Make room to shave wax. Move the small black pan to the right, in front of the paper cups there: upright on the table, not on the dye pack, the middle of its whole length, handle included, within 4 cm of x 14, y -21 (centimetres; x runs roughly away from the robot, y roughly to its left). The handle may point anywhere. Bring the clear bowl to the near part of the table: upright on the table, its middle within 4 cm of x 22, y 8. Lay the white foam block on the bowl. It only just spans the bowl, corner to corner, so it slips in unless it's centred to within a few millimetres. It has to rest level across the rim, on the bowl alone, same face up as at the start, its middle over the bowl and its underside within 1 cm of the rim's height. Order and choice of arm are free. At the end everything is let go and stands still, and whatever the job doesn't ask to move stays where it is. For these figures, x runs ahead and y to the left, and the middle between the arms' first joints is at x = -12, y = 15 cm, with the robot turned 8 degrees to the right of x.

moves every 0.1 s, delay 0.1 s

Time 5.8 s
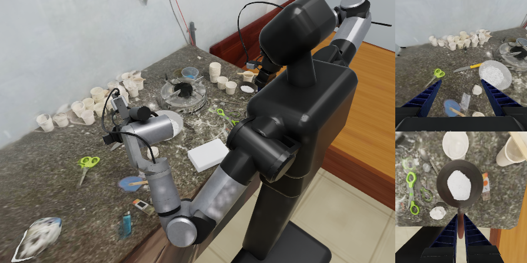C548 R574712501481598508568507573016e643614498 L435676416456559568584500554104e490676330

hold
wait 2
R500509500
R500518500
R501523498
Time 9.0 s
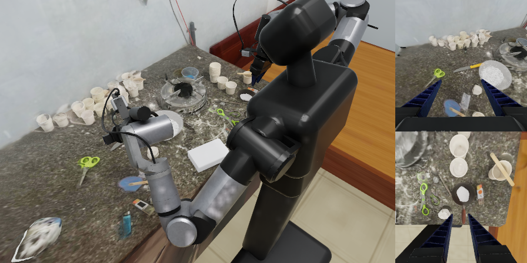C548 R567699506481598508568507573039e640613500 L435676416456559568584500554104e489676330

L503507505498500493491
L506515511496500486491
L509521516494500480481
L511525519492500475485e473475517
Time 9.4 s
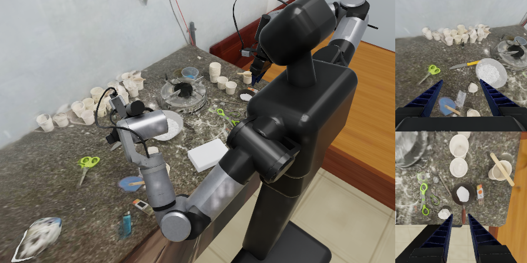C548 R567699506481598508568507573039e640613500 L438680419465568565583490555092e485673334

L510526520492500474479e473472518
L509527519492499475485
L510528519492499474478
L511526521492499473484e483481534
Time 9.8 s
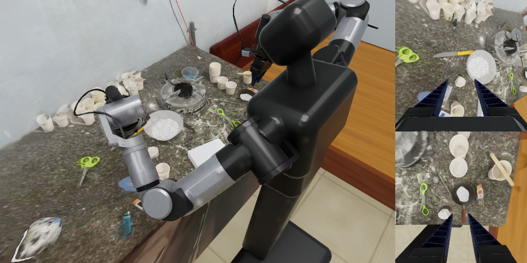C548 R567699506481598508568507573039e640613499 L443691427494583556574466558065e476664344

L511527520493499476482e487482530
L508529518493499481489
L510532518496500487492
L509531517498500493500
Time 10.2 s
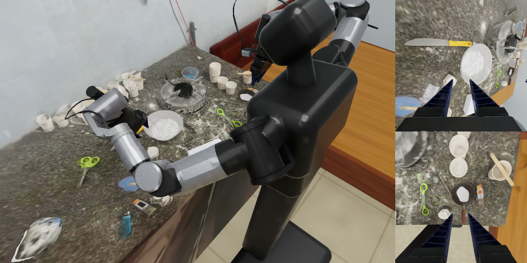C548 R567699506481598508568507573039e640613499 L448703435521585548561450562043e471660357

L507528514e502504507
L506523513e502503503
L504518507
L504513507
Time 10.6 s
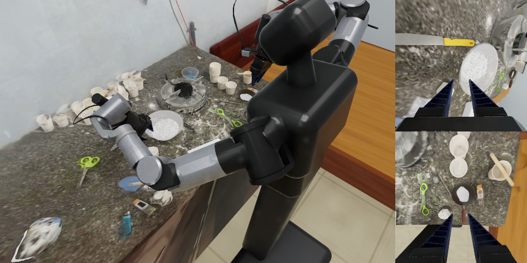C548 R567699506481598508568507573039e640613499 L450714441525585547558449563041e472662362

L502507503
L501503501
hold
hold
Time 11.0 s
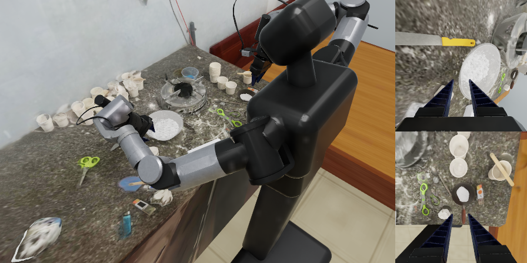C548 R567699506481598508568507573039e640613499 L451716442525585547558449563041e473663363

L500501500500500500460
L500501500500500500460
L500501500500500500475
L500500500500500500495
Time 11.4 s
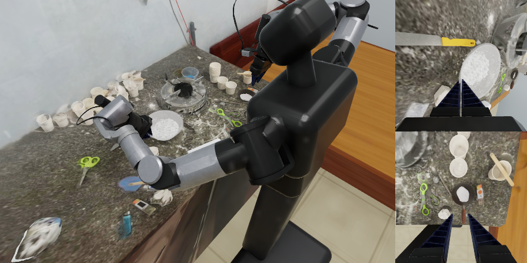C548 R567699506481598508568507573039e640613499 L451716442525585547558449563004e473663363

hold
hold
hold
L504492499
L507484498
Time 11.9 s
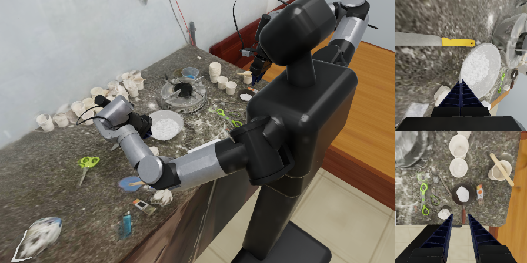C548 R567699506481598508568507573039e640613499 L452716442525585547558449563003e473663362

L518480498
L528480499
L540487499
L547492499e504506478
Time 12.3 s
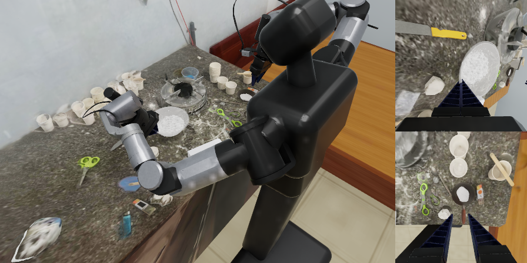C548 R567699506481598508568507573039e640613499 L461709441525585546557449564002e473664358

L551496503e504506483
L551499506
L550501511
L549503514
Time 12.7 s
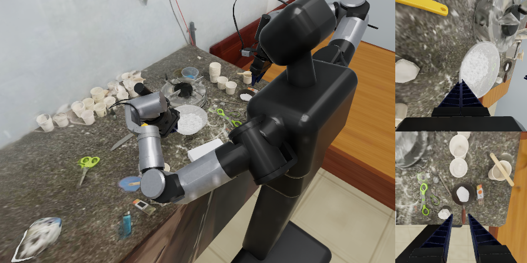C548 R567699506481598508568507573039e640613499 L481709443524585546557449564002e476668353

L541507513
L534510511
L523512507
L515513504
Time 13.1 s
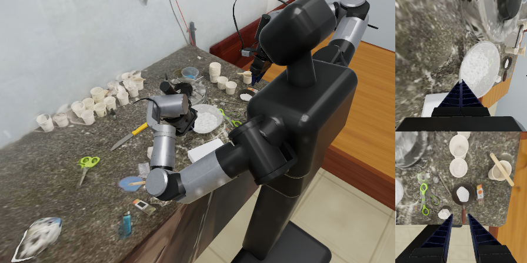C548 R567699506481598508568507573039e640613499 L496712448524585546558449563002e479673356

L507511502
L504507501
L501503500
L501502499
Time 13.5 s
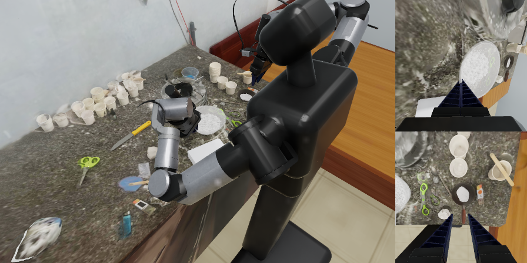C548 R567699506481598508568507573039e640613499 L499716449524585547558448563002e480675356

L500502498
L500502498
L501502498
L501502499
L500501499
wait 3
L500500499500500500533
L500500499500500500533
L499498502501500500522
L499498502501500501505
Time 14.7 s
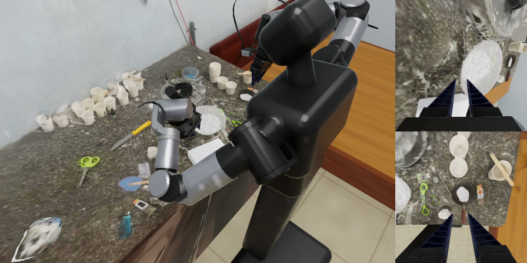C548 R567699506481598508568507573039e640613499 L499717448525585546558449563032e481675356

L500498502
L500498502
hold
L498493496
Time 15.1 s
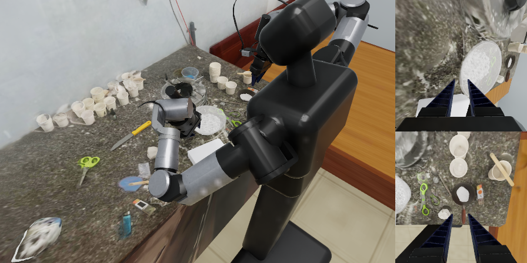C548 R567699506481598508568507573039e640613499 L499717448524585547559449563034e480675355

L497486492
L496476486
L497469481
L498469481
